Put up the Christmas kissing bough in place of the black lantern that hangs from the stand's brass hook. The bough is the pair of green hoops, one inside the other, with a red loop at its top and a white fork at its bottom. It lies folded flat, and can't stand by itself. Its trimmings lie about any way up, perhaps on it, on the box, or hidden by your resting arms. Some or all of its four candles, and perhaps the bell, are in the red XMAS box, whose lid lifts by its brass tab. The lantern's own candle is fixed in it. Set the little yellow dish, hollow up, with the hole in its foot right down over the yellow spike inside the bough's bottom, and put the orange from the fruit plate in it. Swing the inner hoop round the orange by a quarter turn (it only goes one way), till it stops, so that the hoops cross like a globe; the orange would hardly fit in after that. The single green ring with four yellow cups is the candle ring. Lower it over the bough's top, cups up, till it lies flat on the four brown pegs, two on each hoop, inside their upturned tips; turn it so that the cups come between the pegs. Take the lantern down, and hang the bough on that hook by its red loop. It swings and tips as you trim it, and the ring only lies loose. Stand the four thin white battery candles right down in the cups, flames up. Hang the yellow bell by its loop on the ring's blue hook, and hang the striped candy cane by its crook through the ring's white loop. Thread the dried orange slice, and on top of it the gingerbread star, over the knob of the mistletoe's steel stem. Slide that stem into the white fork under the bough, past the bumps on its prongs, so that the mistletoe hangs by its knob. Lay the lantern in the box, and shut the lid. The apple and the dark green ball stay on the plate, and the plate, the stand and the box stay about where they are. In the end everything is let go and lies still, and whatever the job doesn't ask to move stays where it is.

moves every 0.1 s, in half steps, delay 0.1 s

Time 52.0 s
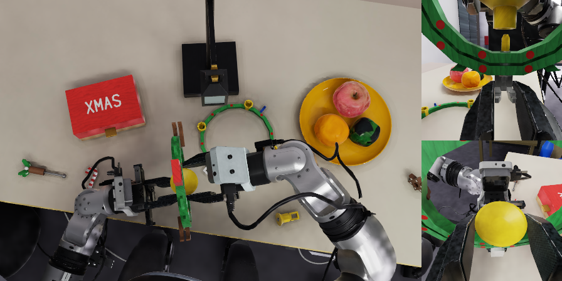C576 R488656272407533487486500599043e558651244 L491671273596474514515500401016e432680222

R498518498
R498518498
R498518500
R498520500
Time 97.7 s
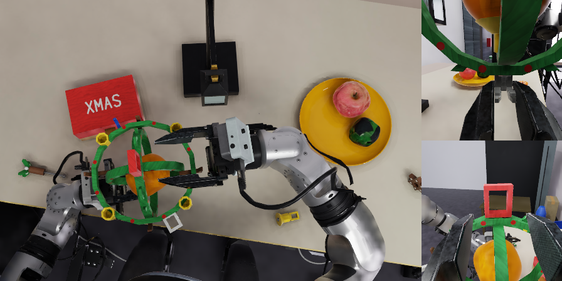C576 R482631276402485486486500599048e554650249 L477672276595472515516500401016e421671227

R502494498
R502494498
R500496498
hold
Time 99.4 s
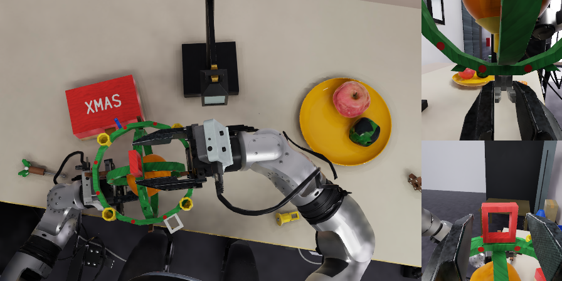C576 R474628275402483486486500599048e550650252 L477672276595473515515500401016e421671227

R485504497
R491504498499498496460
R495506497499498496460
R496506499499498496466
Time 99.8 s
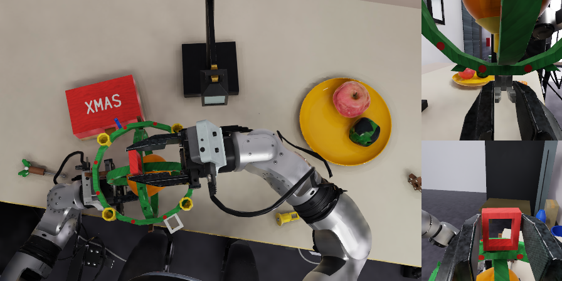C576 R473628275402484486486499599030e550650252 L477672276595473515515500401016e421671227

R498506500498500498471
R498506500498500498471
R498506498498500498471
R498506498
R498506498
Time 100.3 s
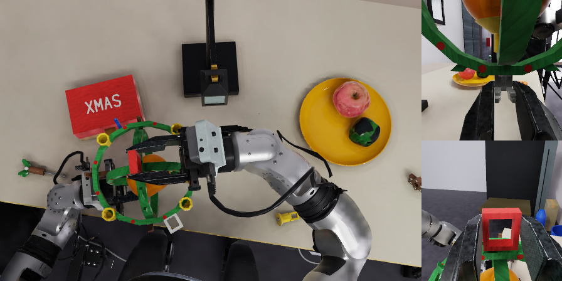C576 R473628275402484486486499599030e549649252 L477672275595473515515500401016e421671227

R498504500
R498504498
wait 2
L500498502502500500520
L500498502500500500520
L500498500500500500516
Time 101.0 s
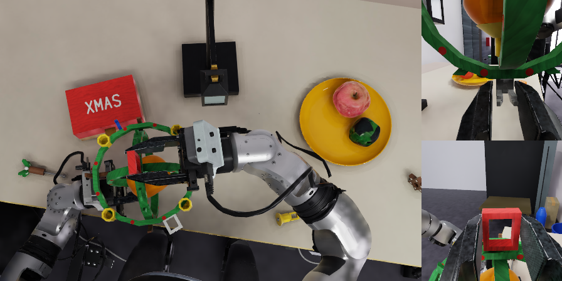C576 R472630275402486486485502599030e549650252 L477672276595473515516500401034e421671227

R505490503
R505490503
R503492504
R503494504
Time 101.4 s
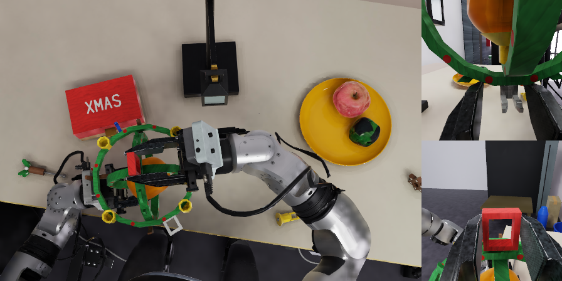C576 R472629275402485486486501599030e551650251 L478672276595473515515500401035e421671227

R524506499502514502490
R546518495502528500490
R559526491502536500490 L473510497
R558522483502534502490 L444516494
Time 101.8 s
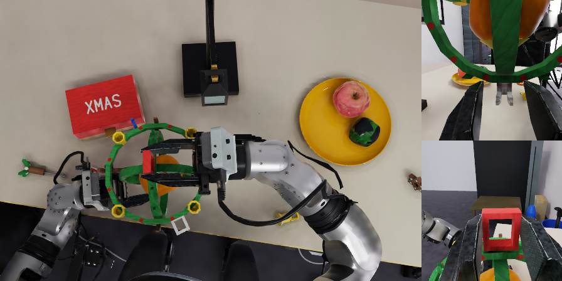C576 R480633275401486501501502600030e556652245 L477672275595473514514500401035e420670227

R558518483505534503490 L454502513500500508525
R558518485505536503490 L480482532499500516525
R556518485504536501490 L511468545498502523514
R557518487506536501490 L525462548498502523500
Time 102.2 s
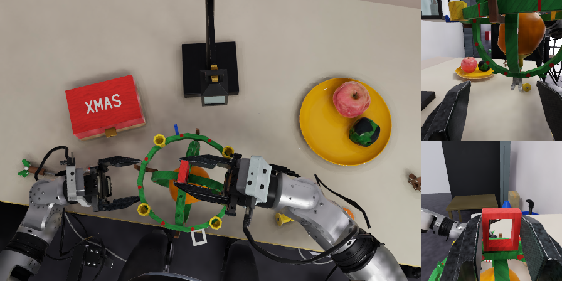C576 R491638274404485524524502597030e565654230 L471671279597481513514501401060e418666230

R559518487506536501490 L532462549496502523500
R559520489506538501490 L532462549497502525500
R559518489506538501490 L532464549494502523500
R559516489508538500490 L532466549494502523500
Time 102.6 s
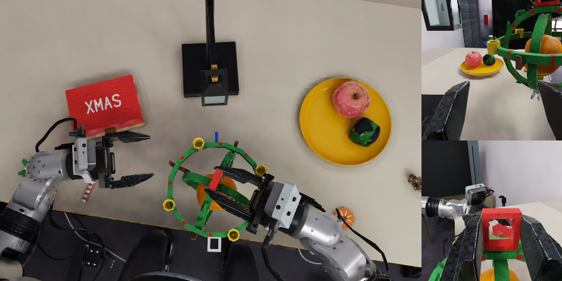C576 R503644272413485547547503588030e569653215 L477663288599496511511503401060e416659239

R537506491508522500490e499494449 L530466549492500524500
R513496493508508500490e498502480 L530468551493500526500
R499492496 L527470554493500526500
R497504496 L527470554493500526500
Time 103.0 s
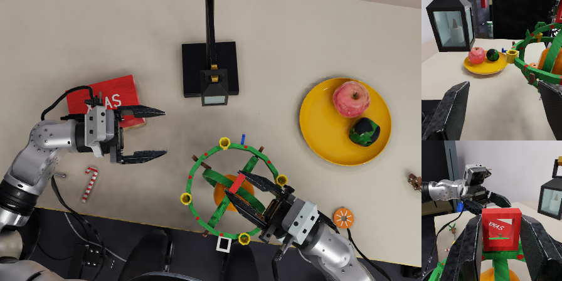C576 R508644272418483555556499583030e569651208 L484655296599509508508503400060e419653250

R497504496 L522474553495498527500
R497506496 L521482547493498526500
R497506496 L513486538495496519500
R500504498 L511490535495496515500
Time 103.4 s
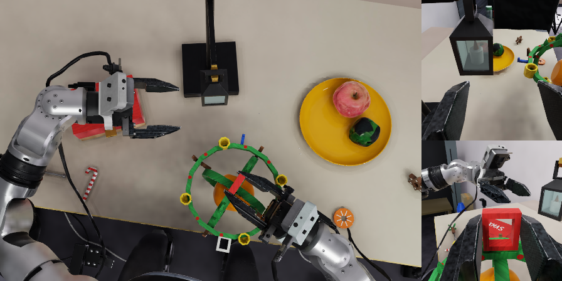C576 R508644272418483555556499583030e569651207 L489650303597523506506502400060e425647260

L508488531498498513500
L510484529500498510500
L504488524500498510500
L506488519500498508500
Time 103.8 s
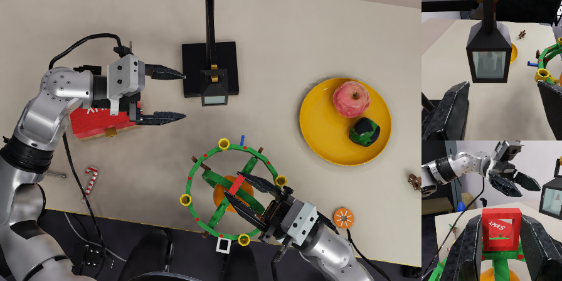C576 R507644272418483555556499583030e569651207 L491648307595530505505501400060e429644265

L506488519501498508500
L506486519501498506500
L506484519501498506500
L505486515
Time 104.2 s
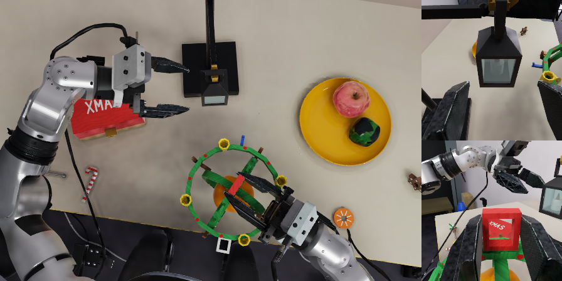C576 R508644271418483555556499583030e569651207 L492646309594533505505500400060e432642267

L502490512
L500492508
L501490506
L501488504
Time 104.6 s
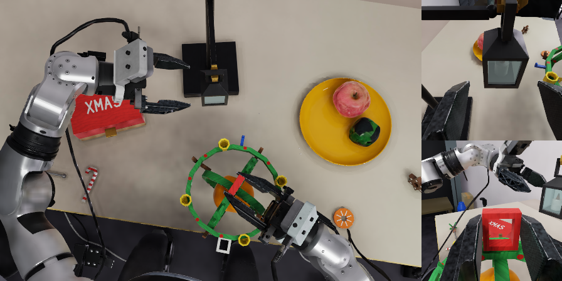C576 R508644271418483555556499583030e569651207 L492647310594534505505500400060e433641267

L503488504
L501492504
L501494504
hold
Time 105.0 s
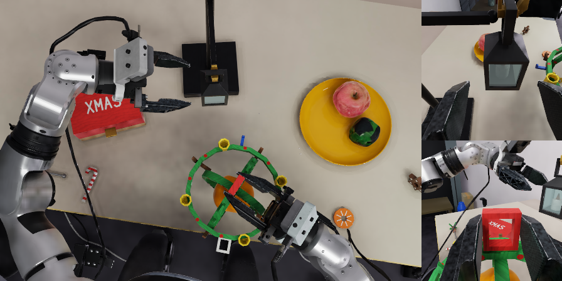C576 R508644271418483555556499583030e569651207 L492646310594534506506501400060e433641268

hold
hold
hold
L518506499
L532510498502500502500
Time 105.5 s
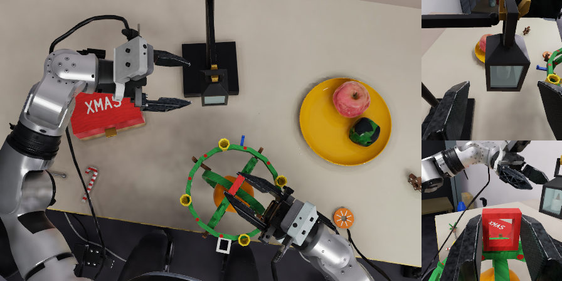C576 R508644271418483555556499583030e569651207 L493646310594534506506501400060e434641268

L538512497
L530514498
L526512499
L522510500
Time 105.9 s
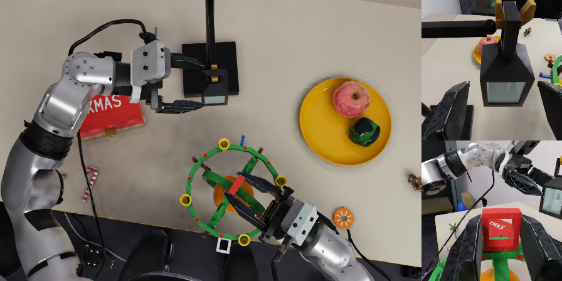C576 R508644271418483555556499583030e569651207 L499647310594534506506502400060e436642269

L518510499
L514508499
L514508499
L516510501
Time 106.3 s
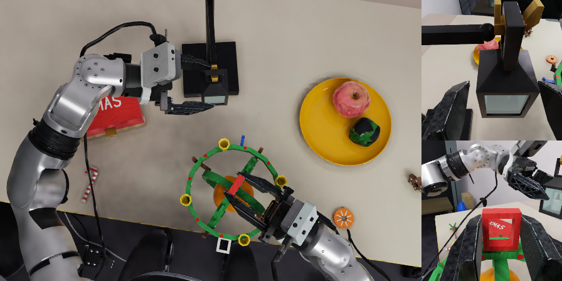C576 R508644271418483555556499583030e569651207 L502649310594534506506502400060e437643270

L514508501
L506504501502500502460
L502502502502500500460
L500502500502500500460
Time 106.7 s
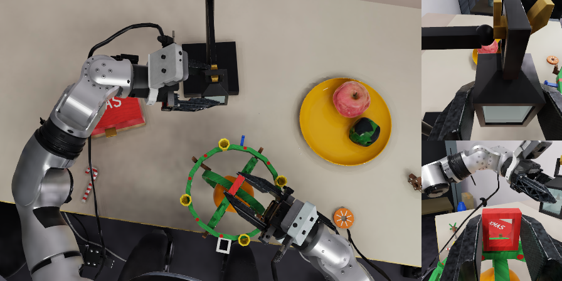C576 R508644271418483555556499583030e569651207 L503649310594534506506502400042e438643270

L500502500500500500460
L500502500500500500460
L500502500500500500460
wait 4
L500494500
L500486500
